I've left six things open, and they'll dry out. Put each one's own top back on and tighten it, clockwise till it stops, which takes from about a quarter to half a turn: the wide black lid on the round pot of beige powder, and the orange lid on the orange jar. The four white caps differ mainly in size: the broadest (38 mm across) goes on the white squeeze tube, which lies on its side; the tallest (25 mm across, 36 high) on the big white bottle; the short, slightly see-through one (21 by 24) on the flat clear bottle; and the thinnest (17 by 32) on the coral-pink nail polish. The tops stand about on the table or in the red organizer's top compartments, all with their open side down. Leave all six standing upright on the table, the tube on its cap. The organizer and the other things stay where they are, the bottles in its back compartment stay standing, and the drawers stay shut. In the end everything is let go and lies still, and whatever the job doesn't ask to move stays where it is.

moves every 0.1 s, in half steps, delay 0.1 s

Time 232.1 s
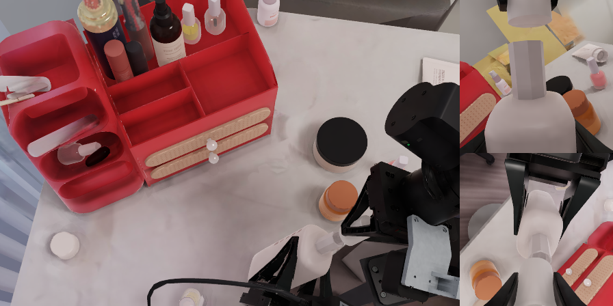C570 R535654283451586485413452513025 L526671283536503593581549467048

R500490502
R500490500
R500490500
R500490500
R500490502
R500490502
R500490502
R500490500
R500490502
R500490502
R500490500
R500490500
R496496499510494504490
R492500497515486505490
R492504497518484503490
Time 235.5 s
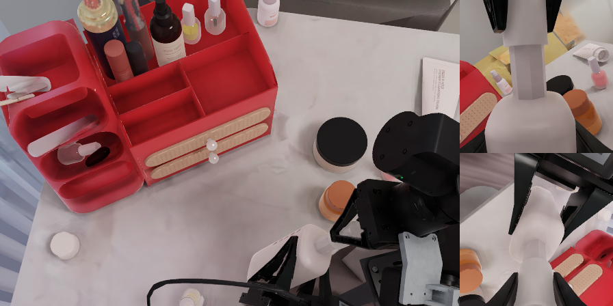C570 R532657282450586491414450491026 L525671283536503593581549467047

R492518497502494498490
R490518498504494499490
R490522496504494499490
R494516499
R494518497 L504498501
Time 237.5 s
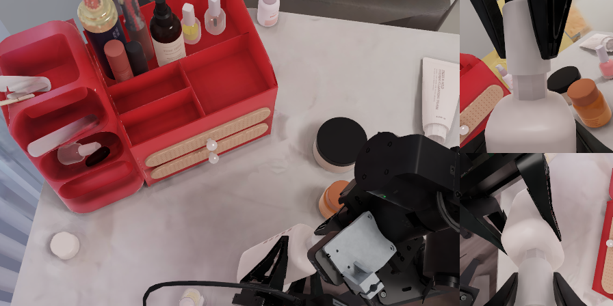C570 R528661283448585491443473578026 L522673284532504595580553471047

R499520492432598480490 L521484495499508492490
R499520492432598480490 L521484495499508492490
R499520492432598480490 L521484495499508492490
R499520492432596480490 L521484495499508492490
R499520492434596481490 L521484495499508492490
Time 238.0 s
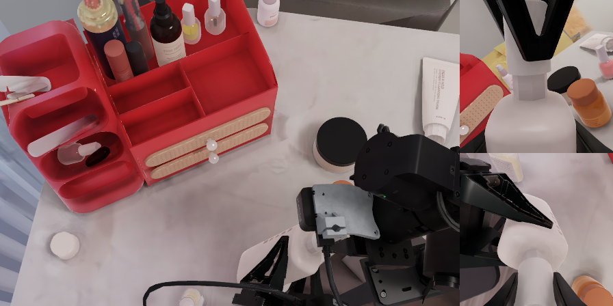C570 R528662284448585490502513599026 L522673284532504595580553471047

R499520492450570483490 L521484495499508492490
R499518492466544488490 L521484495499508492490
R499520492479522490490 L521484495499508492490
R499520492485510491490 L521484495499508492490
R499520492489504492490 L521484495499508492490
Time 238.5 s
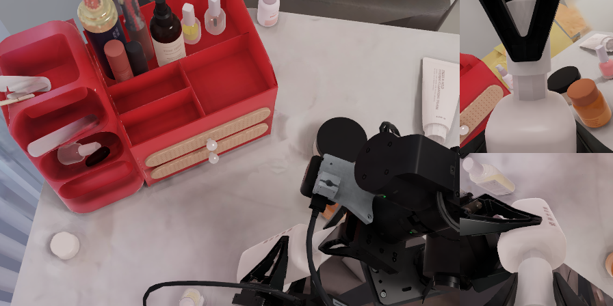C570 R528662284447584490530530591026 L522673284532504595580553471047

R500520490491502492490 L521484495499508492490
R500520490491502492490 L521484495499508492490
R499520492491502492490 L521484495499508492490
R499520492491500492490 L521484495499508492490
R499520492493500493490 L521484495499508492490
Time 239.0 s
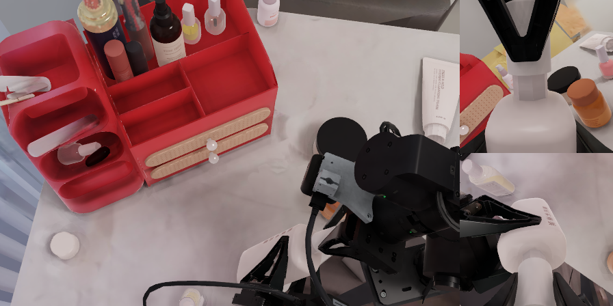C570 R528662284447584490532531590026 L522673284532504595580553471047

R499520492493500493490 L521484495499508492490
R499520492493500493490 L521484495499508492490
R499520492493500493490 L521484495499508492490
R499520492493500493525 L521484495499508492490
R499520492493500493525 L519484495499506492490
R499518492493500493520 L519486497499506494490
R499500494
R499496496 L491504503
R498496498 L491504505499494504490
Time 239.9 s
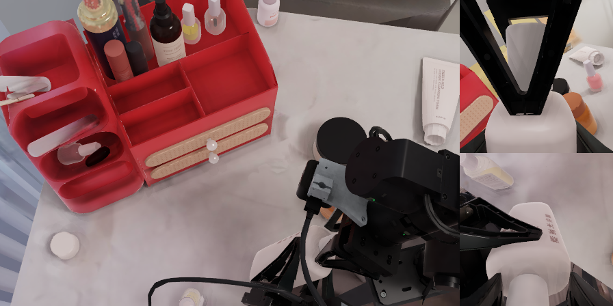C570 R528665283450586487532532589049 L527671283538503592580548465047

R497494504 L489504504501494504490
R496490510 L489504504501492504490
R496490510 L487504504499492504490
R496490510521464506500 L487504506499492504490
R497490508545428510500 L489504504500492502490
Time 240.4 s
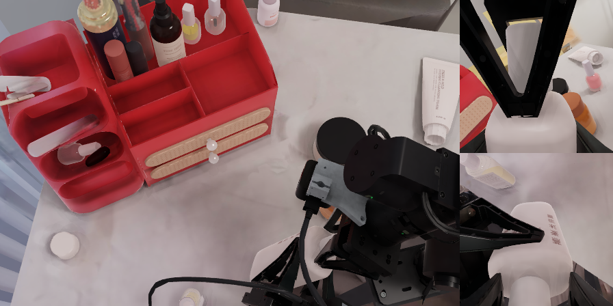C570 R528665283451586486531533589049 L527671282539503592580549465047

R497488508562398515500 L489500504500492500490
R499488508572384518500 L487500506500492500490
R498488510578378519500 L487500506500492502490
R498488510580374520500 L487502506500492502490
R500488512582374520500 L487500506500490500490
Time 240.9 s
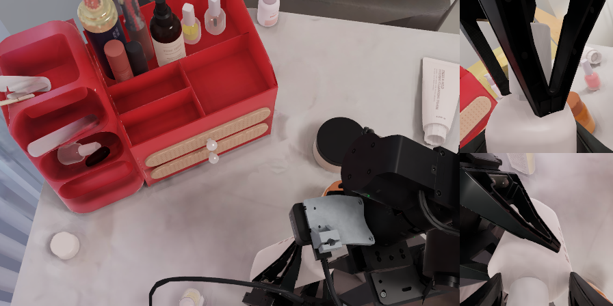C570 R527665282452586485471500596049 L527671282539503592579549464047

R500488512582372520500 L487500506500490500490
R500488512582372520500 L485500506500490500490
R498488512582372520500 L487502506500490502490
R500488512582372520500 L485502506500490502490
R500488512582372520500 L485502506500490502490
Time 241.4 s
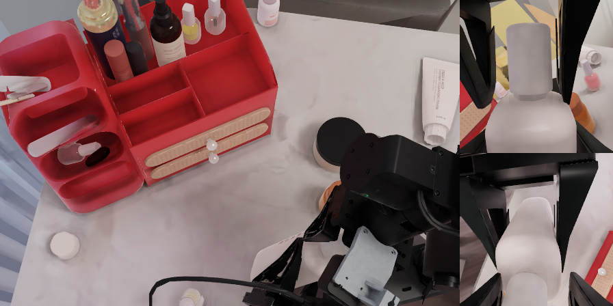C570 R527665281452587487416460538049 L527671282539503592579549464047

R500486512560408516500 L485502506500492502490
R500486512541444511500 L487502506500492500490
R498486512523474508500 L487502504500492502490
R498486514513488504500 L487502504500492502490
R498486512510496504500 L487502504500492502490
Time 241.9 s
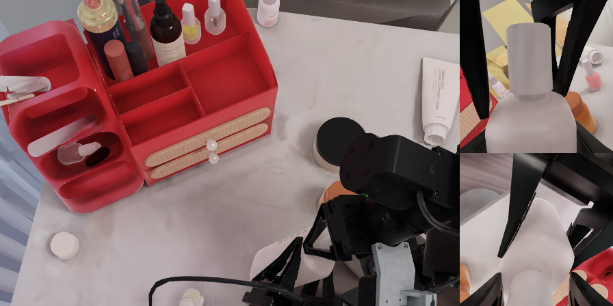C570 R528665281452587488414451484049 L527671283539503592580549465047

R498486512508498503500 L487502504500492502490
R498486512508500503500 L487502504500492502490
R498486512508500503500 L487502504500492502490
R498486512506502503500 L487502504500492502490
R498486512506502503500 L487502504500492500490
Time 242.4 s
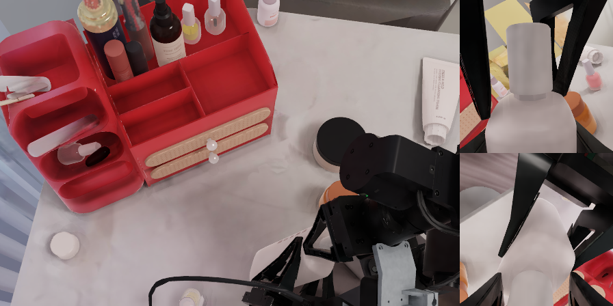C570 R528665281452587488415451483049 L527671283539503592580549465047

R498486512506502503500 L489502504500494500490
R498486512506502503500 L491502505502494502490
R498486512506502503500 L491504505502494502490
R498486512506502503500 L491504505502494502490
R498486512506502503500 L491504505500494502490
R498486512506502503500 L491504503500494502490
R499486508 L491502503
R499488504 L491502503
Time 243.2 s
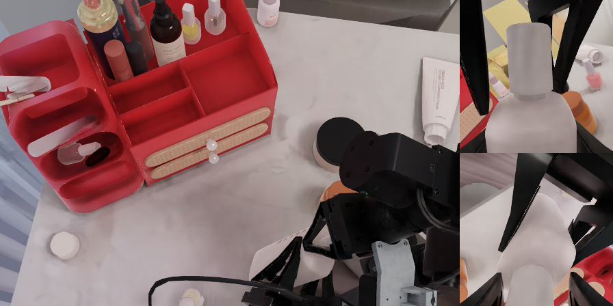C570 R527664282452587490415451482049 L526671283538504592580549465047

R500492500 L491502505502494500490
R500494500 L491502505502494500490
R500496500 L491504503502494502490
R500496500 L491508503501494506490
R500496498 L491508503501494506490
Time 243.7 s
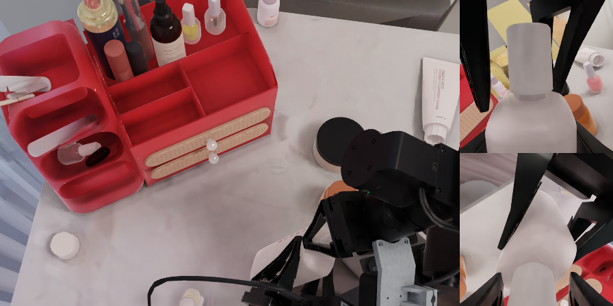C570 R527664282451587491415451482049 L526670283538503592581547465047

R500496498 L491508505501494506490
R500496498 L491506503501494504490
R500496498 L491506503501496504490
R500496498 L491506503501496504490
R500496498 L493508505501496504490
R500496498 L493508503501496504490
R514484492 L493506503501496504490
R525472486498500498500 L493506503501496504490
R518472489 L493508503501496504490
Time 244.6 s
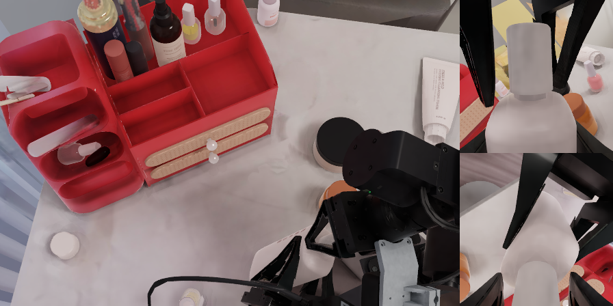C570 R530663282454588491414453482049 L526670283538503593581548465047

R505480493 L494508501501496504490
R501494494 L494506501501496504490
R501498494 L493508503501496504490
R501498492 L493506503501496504490
R501498492 L493506503501496504490
R501498494 L493506503501496504490
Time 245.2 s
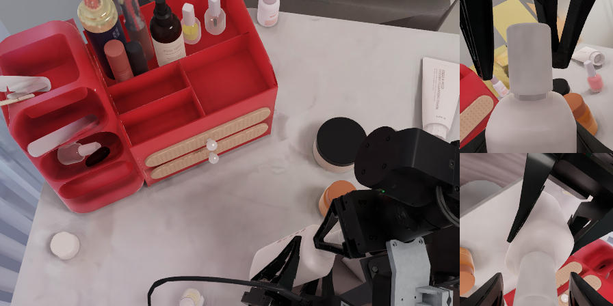C570 R530661282453588492414452482049 L526670283538503593581548465047

R501498494 L493506503501496504490
R501498494 L494506501501496504490
R501498494 L494506501501496504490
R501498494 L494506501
R501498494 L493506503
R501498494 L495506503
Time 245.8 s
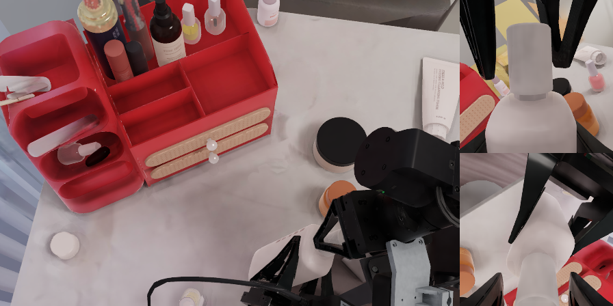C570 R530661282453588491414452482049 L526670283537503593581548466047

R501498494498500502460 L496506501
R501498496498500502460 L496506501
R500498498500500502473 L496506501
R502500498498500500476 L496506501
R502502498498500500476 L496506501
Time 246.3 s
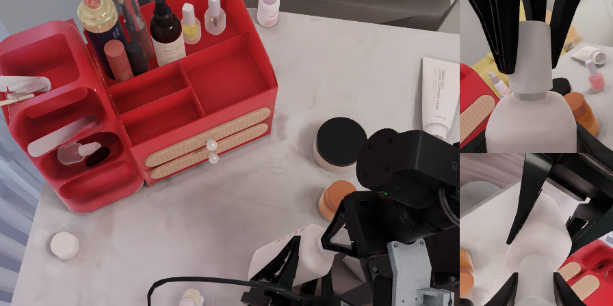C570 R530660281452587491415451482025 L526670283537503593581548466047

R502502498498500500476 L496506501
R499506496 L496506501
R495512495 L496506501
R493516495 L496506501
R491522494 L496506501
R493524493 L498508500
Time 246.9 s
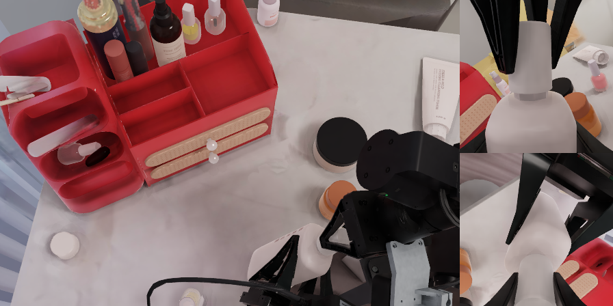C570 R530660282451587492415450482025 L525670283536503593581548467047

R495524491481524495490 L502508498
R498524489463550490490 L504508499
R500524490449572487490 L504508499
R500524490444584486490 L507508497
R500524490440590486490 L507508497
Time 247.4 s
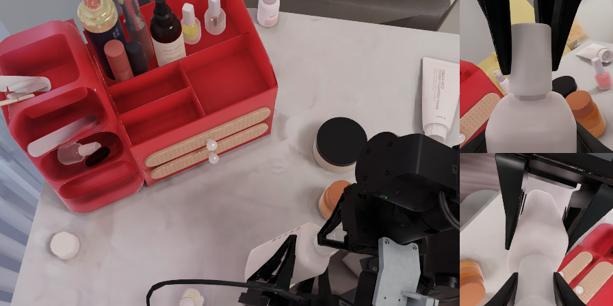C570 R529660282450587493413451510025 L525670283534502594581550469047

R499522492438592483490 L507508497
R499524492438594483490 L507508497
R497522491438594483490 L504508499
R497520493438594485490 L504508499
R497518493440594486490 L502508498
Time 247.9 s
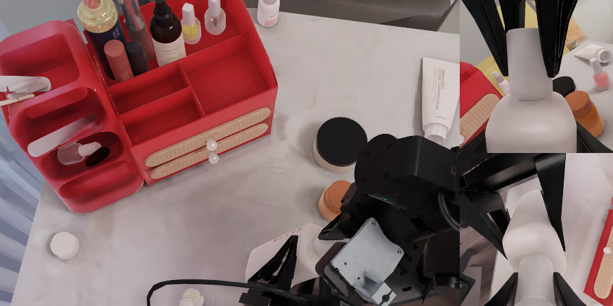C570 R529660282451587490434471569025 L525670283535502594581550468047

R497518493440594486490 L502508498
R497518495440596486490 L502508500
R498516498438598485490 L500508500
R498516498440598486490 L500508500
R498516498440596486490 L500508500
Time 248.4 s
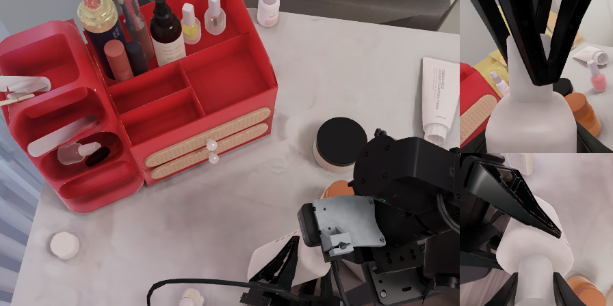C570 R529661282451586488489507599025 L526670283536502593581548467047

R498516498440598486490 L498508502
R498516498455570488490 L498508502
R498516498471544491490 L498508502
R498514498483524493490 L498508502
R498516498489514494490 L498508502
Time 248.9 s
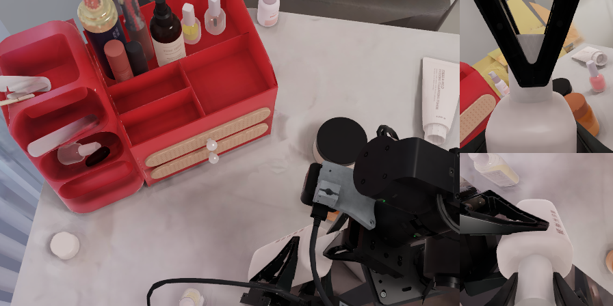C570 R529661283450586488526529592025 L526670283537503593581547467047

R498514500492510497490 L498508502
R498514500492508497490 L498508502
R498514498494506497490 L498506502
R498516498495504495490 L498506502
R498514498494504497490 L498506502
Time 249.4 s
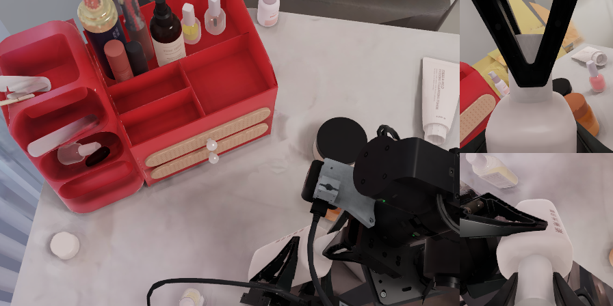C570 R529661283450586487530531590025 L526670283537503593582547467047

R498514500496504497490 L498506502
R498514498496504497490 L498506502
R498516498496504497490 L498506502
R498514500 L498506502
R494518499 L498506502
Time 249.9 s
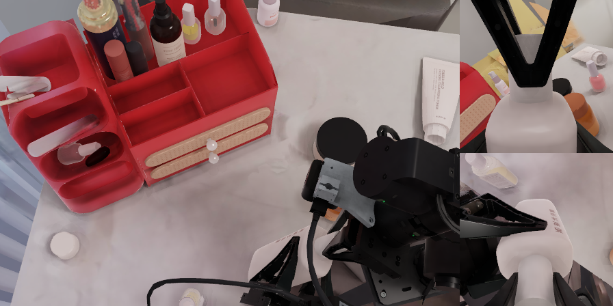C570 R529661283450586488531531590025 L526670283537503593581547467047

R492520497 L498506502
R492520497477536494490 L498506500
R492520497455570488490 L500504500
R494518497438600485490
R494516497428616484490
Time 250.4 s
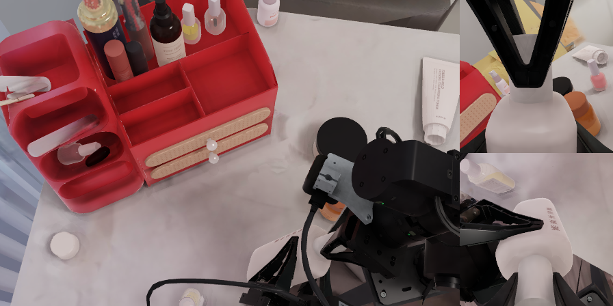C570 R529662282450586488547538580025 L526671283537503593581547466047

R494516497437598487490
R494516497453572490490 L498500502501498504490
R493516495468546495490
R493514495478528496490
R492514497482522497490
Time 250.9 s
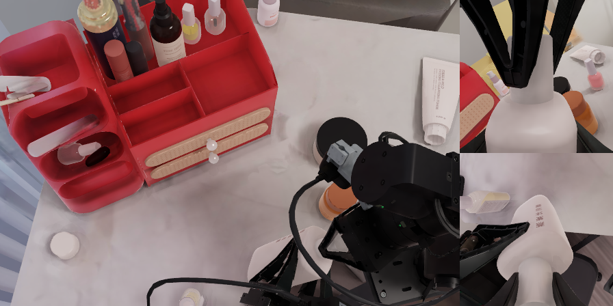C570 R530663283449586489571549551025 L526671283537503593581548466047

R492514497482520497490
R492514497482520497490
R493514495482520497490
R493514495484518497490
R493514495484518497490
R492514497484518497490
R492514497484518497490
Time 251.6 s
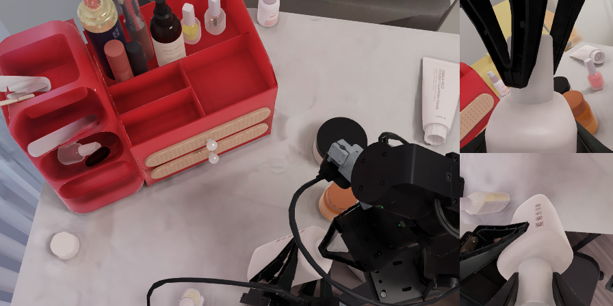C570 R530663283449586489572549550025 L526671283537503593581548466047

R492512497484518497490
R490516496486518498490
R489518496486518498490
R490518496466554494490
R490518498445588491490
R492518499447584491490
R490516496457566493490 L500496500
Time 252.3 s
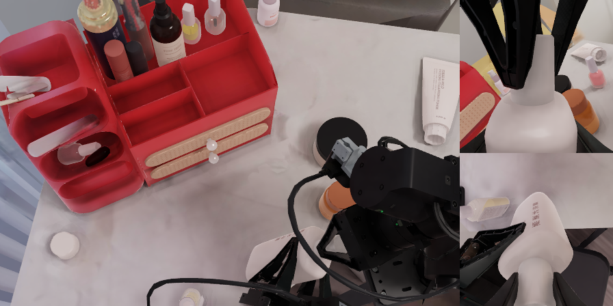C570 R530663282449585490580551530026 L525672283537503593580549466047

R492516497468546495490 L502496500
R492516497476530496490 L502496500
R490516496480522497490 L502496500
R490516496484518497490 L502496500
R490516496484518497490 L502496500
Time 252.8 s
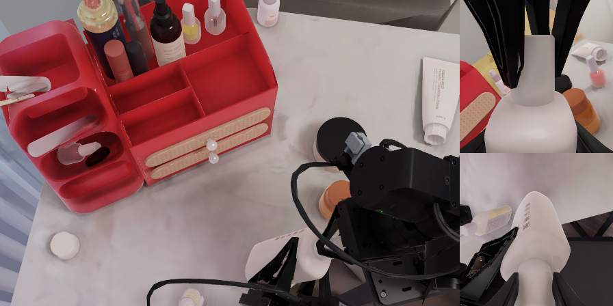C570 R530663282449585491584552516025 L525672283537503593580549467047

R490516496484516497490 L502496500
R490516496484516497490 L502496500
R490516496486516498490 L502496500
R492516497486516498490 L502496500
R492516497486514498490 L502496500
R492516497486514498490
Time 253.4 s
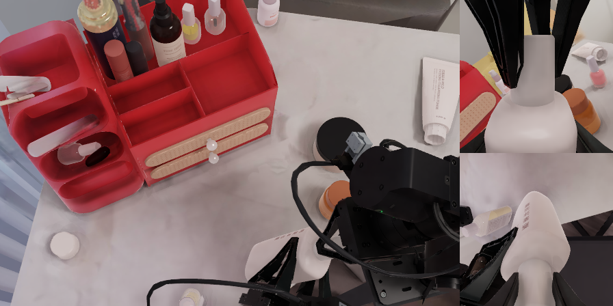C570 R530663282449585491584552515025 L525672283536503593580550467047

R496508497490508498490
R500500500494500499490
R500500500494500499490 L502498500500500498540
R498500500494502499490 L502498500500500498540
R498500498494502499490 L503500496498502498535
R492494499495500505490 L506506491498506498505
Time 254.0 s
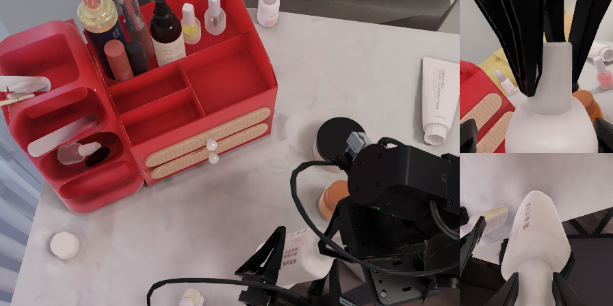C570 R531664283451586490585550514025 L525670284533502594581551470087

R494494499497500506490 L508506489497508495500
R494494499 L510508490497508495500
R494494499 L510508490495508493500
R494494499 L510506490495508493500
R502500527 L499498467495508493500
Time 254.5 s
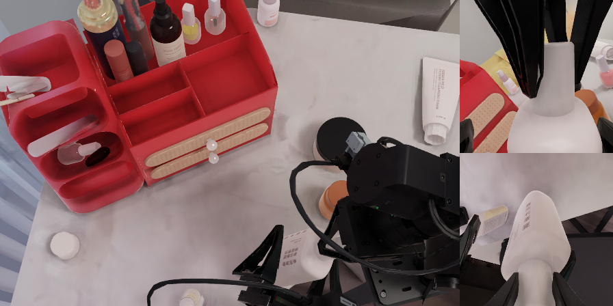C570 R530664282451586489585550513025 L524670284533502594580552471090

R509504554498500502490 L491490444495508493500
R518506572500494502490 L492488450496508489500
R518504570501484504490 L494494462496508487500
R508496550503476509490 L495506481495508491500
R495464540506474511490 L499510482495510493500
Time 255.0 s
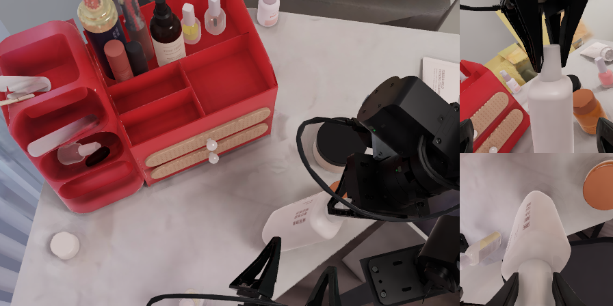C570 R536667297454588492589546502025 L523668280531502595581552472090

R485436540508476512490 L501512482495510495500
R479418549510482510490 L501512482497510495500
R482438535509484510490 L501510482495510493500
R484444536507488505490 L503510482495512493500
R487438540508490501490 L503510480495512493500
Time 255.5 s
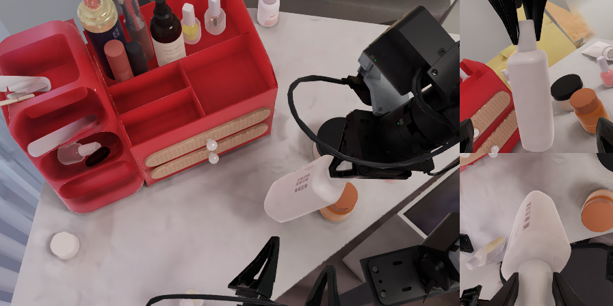C570 R535657306456589491589545509025 L523668280531502595580553473090

R483426554510494500490 L503510480495512493500
R485444542510494500490 L503510480495512493500
R505472552512498492490 L503510480495512493500
R526490563509502483490 L503510480495512493500
R537496581512504478490 L503510480495512491500
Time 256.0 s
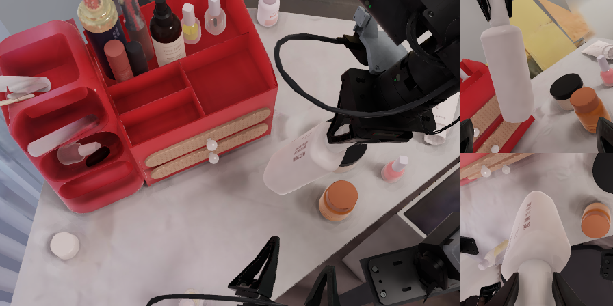C570 R534648315461592493591539509025 L523668280531502595581552472090

R538500588514502476490 L503510484497510493500
R540502588514500476490 L502510490497508495500
R542502588515500474490 L501510492498506498500
R532502562513498482490 L501510492498506498500
R515502564511496484490 L501510492498506498500
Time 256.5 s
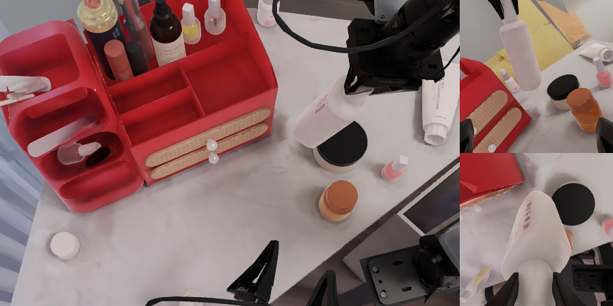C570 R541649331476597500597524506025 L523668279532502595581550471090

R502502573509496485490 L501510492498506498500
R495506590509498483490 L501510492498506498500
R501508565506498487490 L501510492498508500500
R498516560504498487490 L501510492498508500500
R491520565502498486490 L503508494498506498500
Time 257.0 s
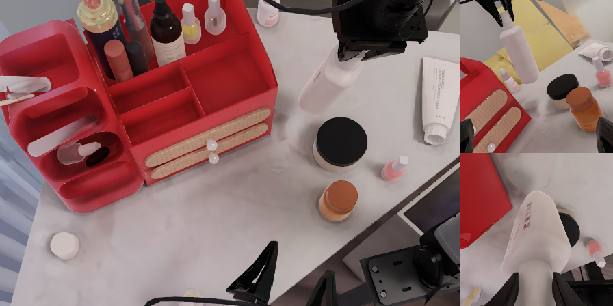C570 R539651344484599501599516507025 L522668279533502594581550470090

R483532578501498484490 L503506494
R488530557500498486490 L503506494
R489534551500498486490 L503506494
R485534552502498486490 L503506494
R480540557502500486490 L503506494
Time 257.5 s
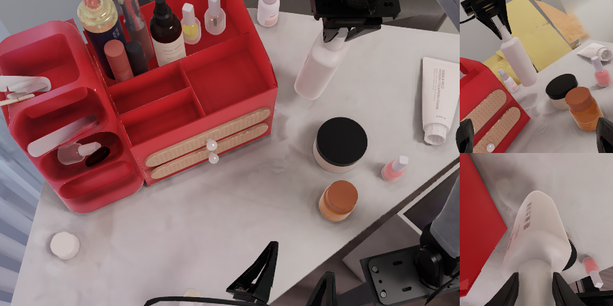C570 R536658354492600499599508506025 L523668279533502594581550470090

R481542550500500486490 L503506494
R488538532502498490490 L503506496
R494532521505498495490 L502504498
R498528512505498497490
R504534501499498494490
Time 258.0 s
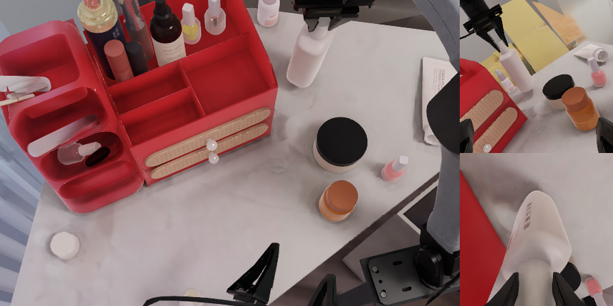C570 R532665363496600500600504506025 L523669278535503594581549468090

R505530495497498493490
R505528497499498494490
R505526497499498494490
R505526497499498494490
R505526497499498494490
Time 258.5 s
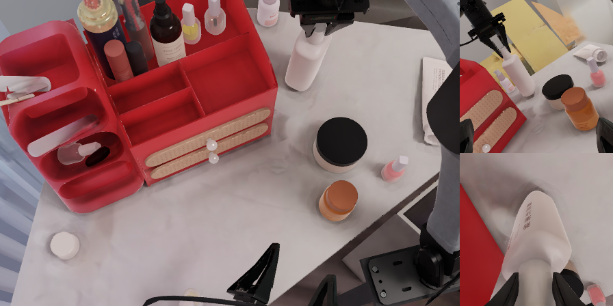C570 R532670363497600499600503506025 L523669278535503594581549468090

R505520495499498494490
R505516493499498494490
R505512495
R505510495
R505510495
R505510495
R505510495
R505510495
R505510495
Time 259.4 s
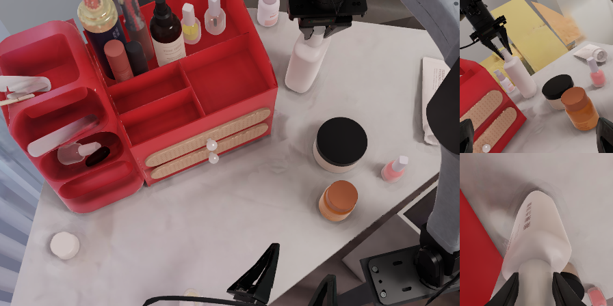C570 R532671363498600499600502507025 L523669278535503594581549468090

R507510495
R507510497
R507510497
R507510497
R507510497
R502506498498500498490 L495494515493498495500
R500500500500500500490 L493488531488496488500
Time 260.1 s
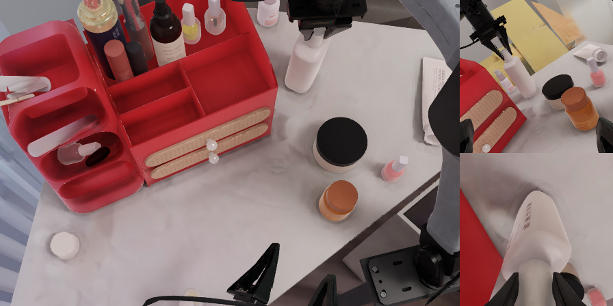C570 R532671363498600500600502507025 L523670278535504593579551468090

R498496500 L493472543482494475500
R496492501502500502490 L491456551478490464500
R496492501502500502526 L480456557473486459494
R496492501502500502526 L469452564468482452494
R496492501502500502521 L475450552472484451500
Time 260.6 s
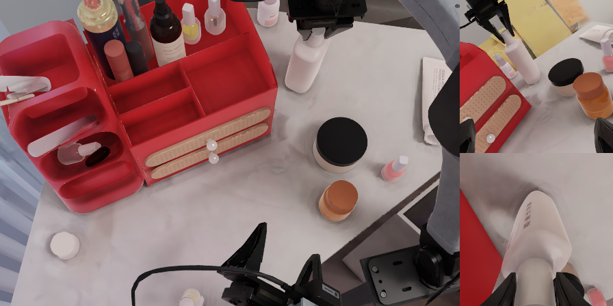C570 R532671363498600500600502507050 L517671288528517594582547467084

R496470501 L468452547473482447500
R495448503503500505500 L458460546472480453500
R492444509505500505500 L460462542475480457500
R501440508509500510500 L457460537476478453493
R513436504508502512500 L448464534475476455493
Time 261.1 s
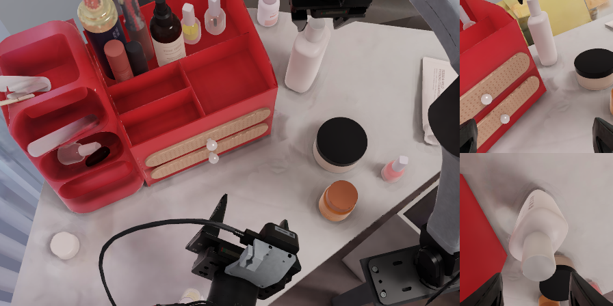C570 R531664363496600503600503507050 L507670295520528594591530471083

R516438503508502512500 L452466530478476460500
R539456497502506514505 L451470526478476460500
R565476489493508515505 L444478521478476464500
R572490482488508512500 L444480517479476466500
R572510482484506511508 L441488510479476466493
